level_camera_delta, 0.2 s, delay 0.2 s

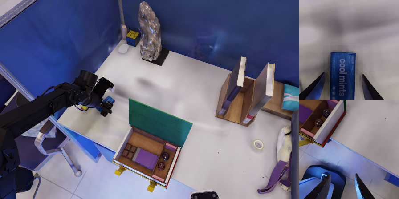R 137 645 11, -5 82 58, 100 0 9, 40. L -199 730 413, 26 90 34, 80 0 -60, 61. Camera 747, 0 86 51, 100 0 0

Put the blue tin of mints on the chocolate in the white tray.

R500500500500500500499 L501502502500500500497
